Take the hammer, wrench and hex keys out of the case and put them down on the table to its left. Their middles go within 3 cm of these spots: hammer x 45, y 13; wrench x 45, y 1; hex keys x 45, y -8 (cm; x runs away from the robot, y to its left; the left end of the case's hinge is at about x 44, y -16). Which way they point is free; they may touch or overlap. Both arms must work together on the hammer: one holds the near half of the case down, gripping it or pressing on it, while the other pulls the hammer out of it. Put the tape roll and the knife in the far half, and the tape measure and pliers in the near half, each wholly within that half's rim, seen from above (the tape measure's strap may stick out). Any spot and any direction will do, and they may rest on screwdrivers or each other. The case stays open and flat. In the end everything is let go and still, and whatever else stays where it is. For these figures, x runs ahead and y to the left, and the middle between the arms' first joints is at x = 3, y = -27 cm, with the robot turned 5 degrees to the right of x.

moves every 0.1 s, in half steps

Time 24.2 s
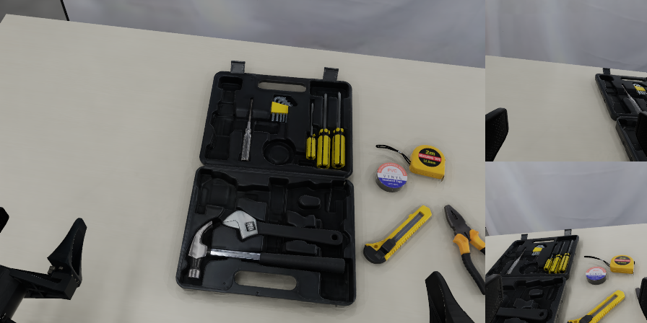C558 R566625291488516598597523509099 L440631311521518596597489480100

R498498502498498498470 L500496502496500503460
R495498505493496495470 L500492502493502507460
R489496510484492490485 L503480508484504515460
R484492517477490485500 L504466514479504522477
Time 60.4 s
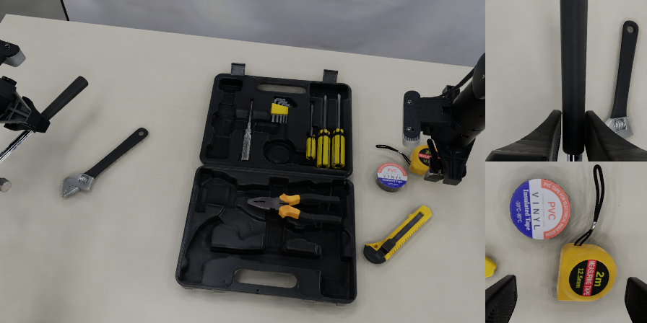C558 R581665356497599513517487598078 L417660367538590520582477448017

R531476529505494491500 L478592475478494502490
R520474523505494493500 L479582473480494501490
R516472522505494493500 L481574471482494501490
R513472520507494495500 L485570468482496501490
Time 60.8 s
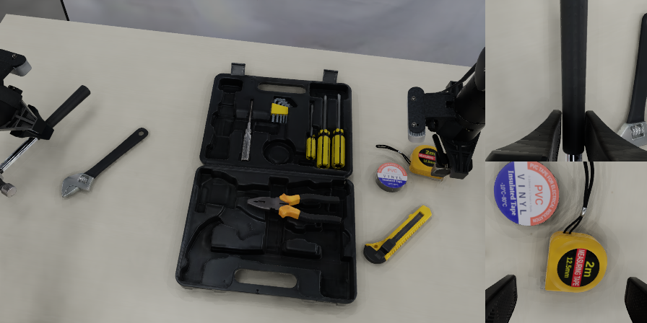C558 R584665358499599511515489598078 L415666368537591519583477449017

R513472518507496495500 L484566466482496501490
R511472516507496495500 L486566464480496499490
R508472515508496497500 L488566461480496499490
R508472513508496497500 L490566461482496499490
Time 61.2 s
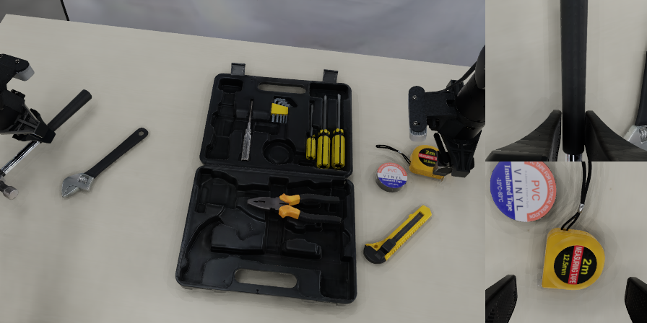C558 R584665358500599511514489598078 L415669368537591518583477449017

R506472513508498497500 L490564463482494499490
R506472513508498497500 L490558461482494499490
R504476512508498497500 L492554461481494497490
R503482508506498497500 L492550461481496497490
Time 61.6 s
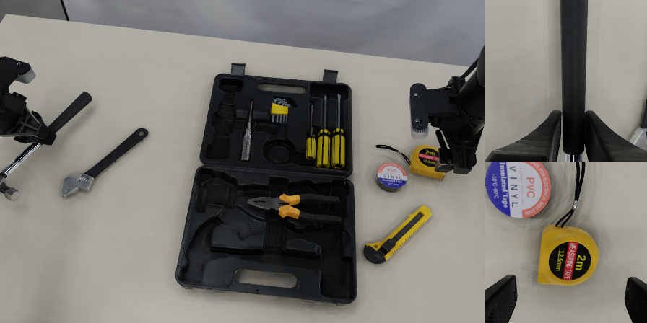C558 R585664359501599512513488598078 L415671368536591519583477449017

R503484506 L492548461482496499490
R501488504 L489548459482496499490
R499492504 L489548459482494499490
R500496502 L490540465484496499490
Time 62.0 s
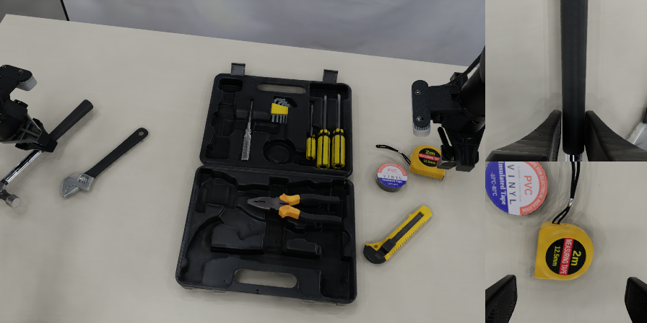C558 R585662360501599514513486598078 L415674366537592515583474451017

L492526477488498500490
L496510488
L499504494
L499504494
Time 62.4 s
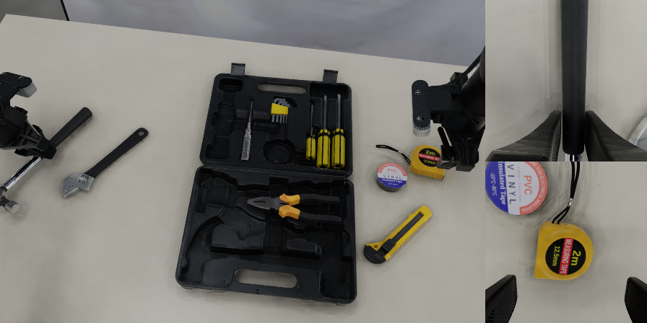C558 R585662360501599514513486598078 L414676364537592513584473452017

L499502496
L499502496
L499502496
hold
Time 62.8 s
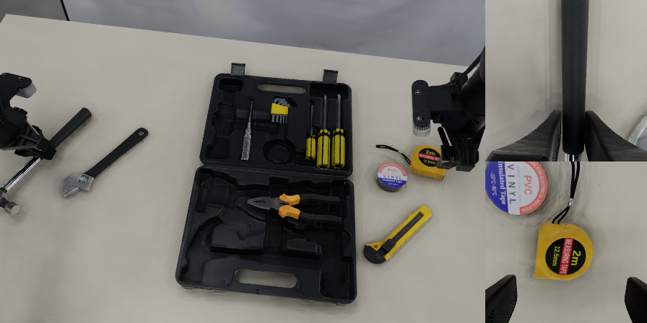C558 R585662360501599514513486598079 L414676364537592512584473453017

hold
hold
hold
hold
